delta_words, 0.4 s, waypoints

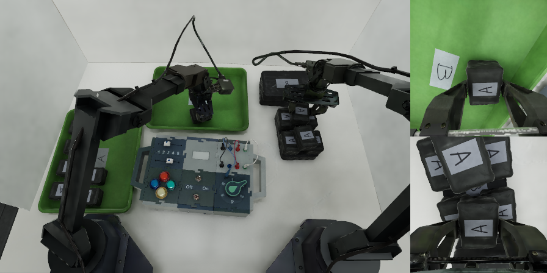R 295 651 405, 0 100 0, -98 0 18, 53. L -34 715 448, 0 100 0, 31 0 -95, 52. Camera 746, -2 90 44, 100 2 0

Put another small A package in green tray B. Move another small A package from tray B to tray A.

R left 2 up 15 tipaway 0 close 18 L left 2 up 17 near 1 tipaway 0 close 17
